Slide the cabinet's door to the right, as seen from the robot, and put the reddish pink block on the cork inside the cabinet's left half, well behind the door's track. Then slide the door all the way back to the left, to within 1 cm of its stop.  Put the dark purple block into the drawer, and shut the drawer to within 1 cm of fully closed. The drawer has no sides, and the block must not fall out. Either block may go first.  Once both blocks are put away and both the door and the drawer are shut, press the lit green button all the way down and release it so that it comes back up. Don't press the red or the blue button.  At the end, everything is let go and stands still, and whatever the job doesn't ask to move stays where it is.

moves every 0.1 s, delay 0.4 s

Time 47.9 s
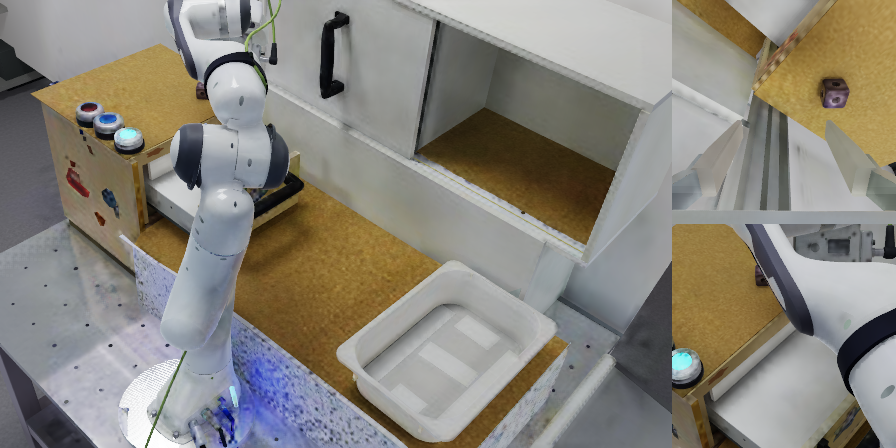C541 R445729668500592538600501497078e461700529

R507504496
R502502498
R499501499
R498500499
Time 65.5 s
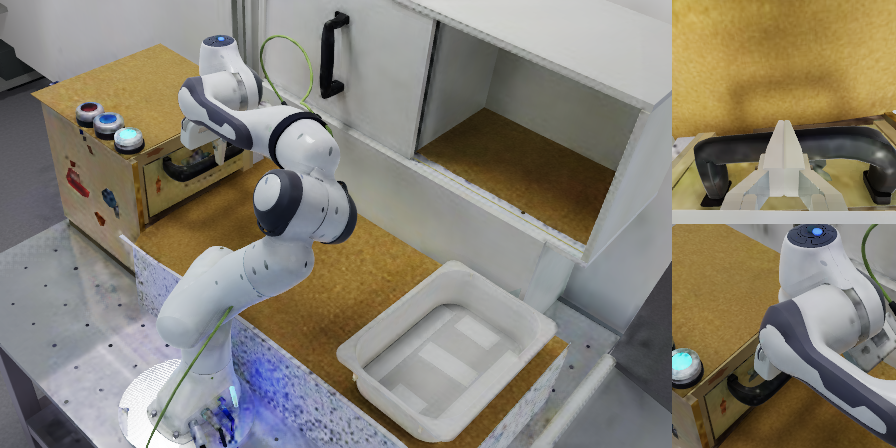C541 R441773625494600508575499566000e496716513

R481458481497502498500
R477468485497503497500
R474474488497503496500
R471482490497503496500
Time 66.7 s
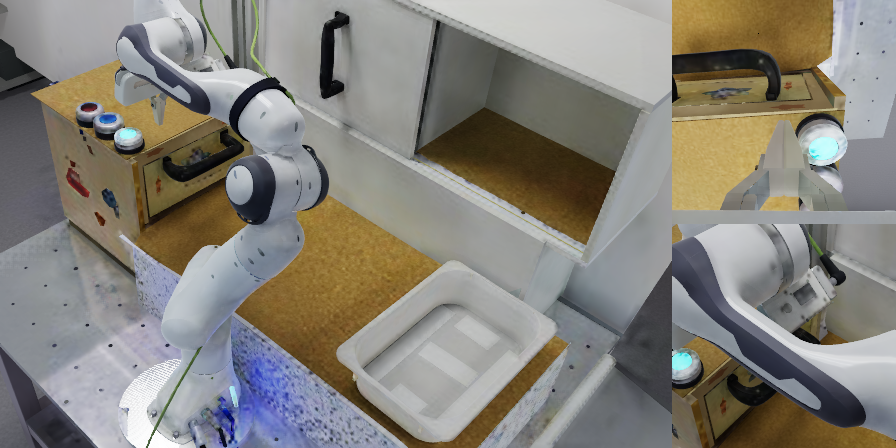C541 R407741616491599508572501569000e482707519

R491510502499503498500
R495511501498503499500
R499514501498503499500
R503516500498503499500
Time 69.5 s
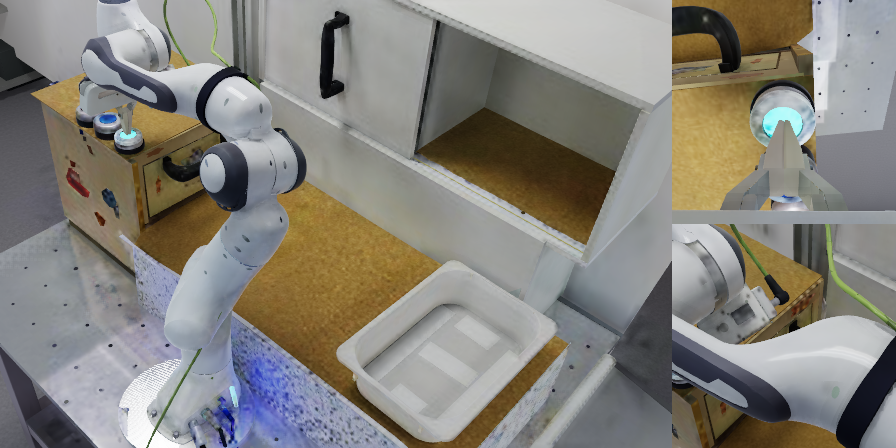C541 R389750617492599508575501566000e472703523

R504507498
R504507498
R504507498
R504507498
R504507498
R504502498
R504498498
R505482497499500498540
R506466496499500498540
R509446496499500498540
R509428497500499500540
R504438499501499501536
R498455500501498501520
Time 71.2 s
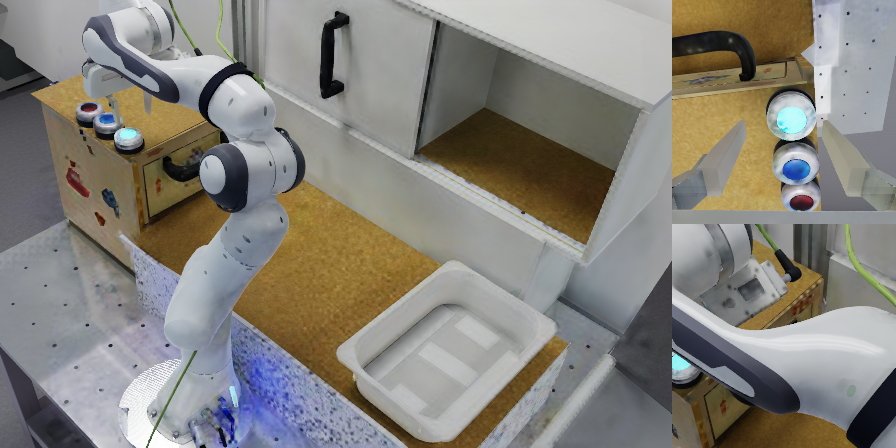C541 R395737615494600507576500565075e472703523

R490487501
R492487503
R495490504
R499493503
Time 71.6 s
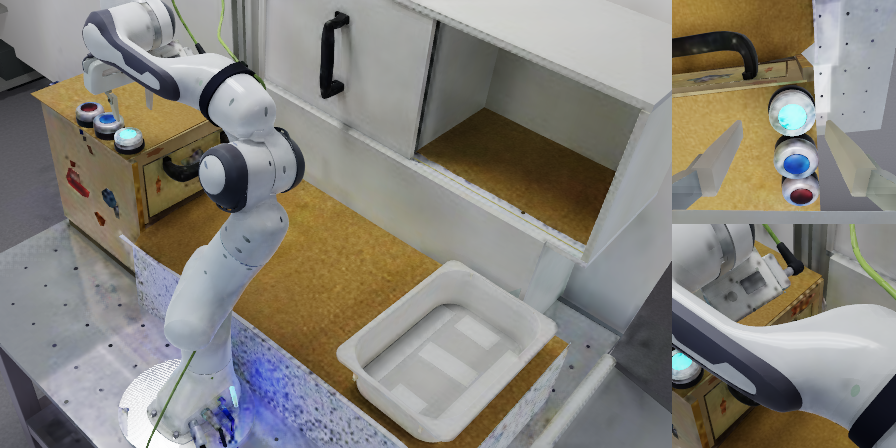C541 R395735615494600507575500566078e471703523

R501497502
R502500500
R502501499
R501502498
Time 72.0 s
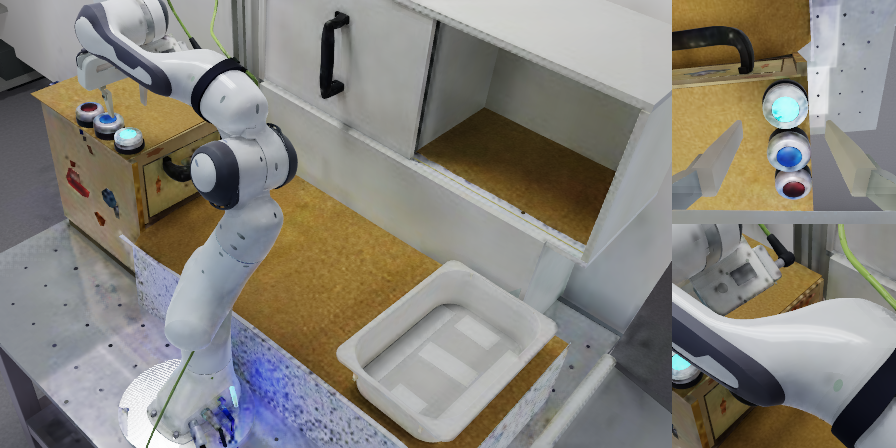C541 R392732615494600506574500567078e468702524

R501501498
R500501498
R500501498
R500501498
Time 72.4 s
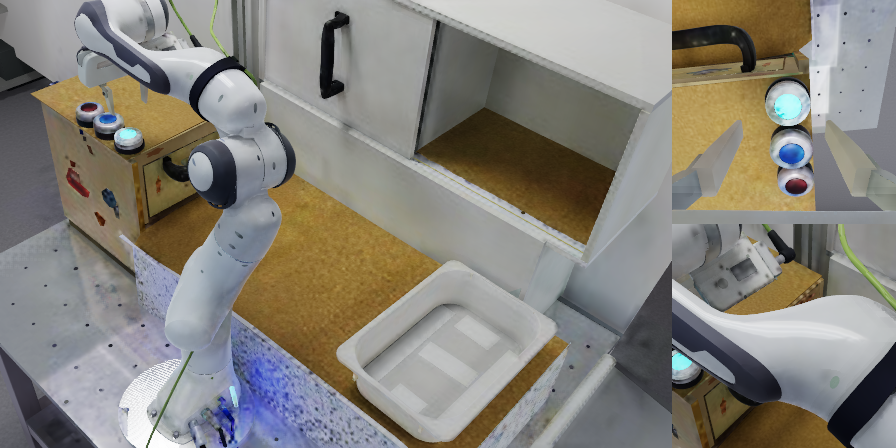C541 R392731616494600506575500566078e467701524

R500501498
R500501498
R500501498
R500501498
R501501498
R501501498
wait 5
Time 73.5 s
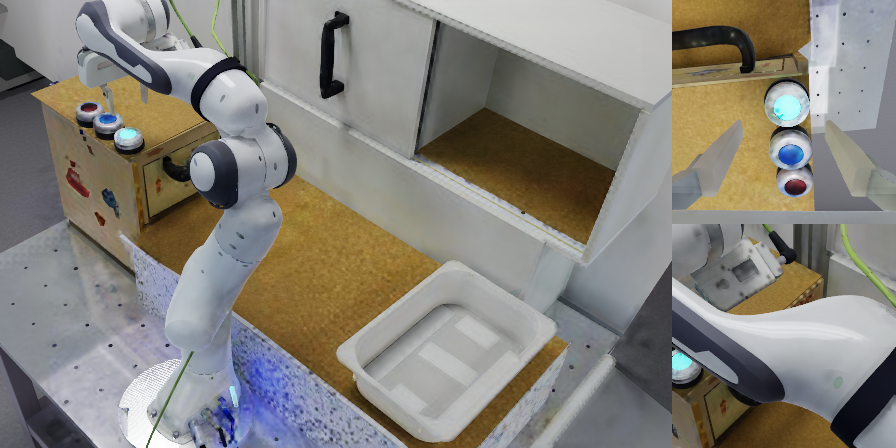C541 R393731615494600506574501567078e468702524

hold
hold
hold
hold
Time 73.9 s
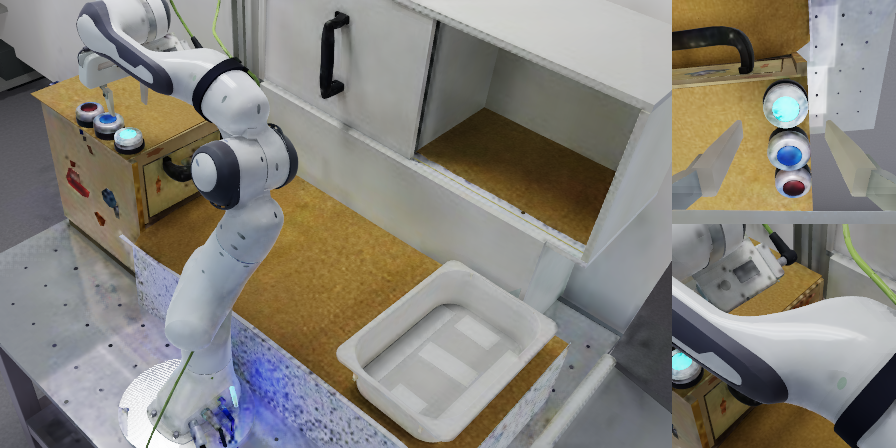C541 R392731615493600506574501567078e468702524

done
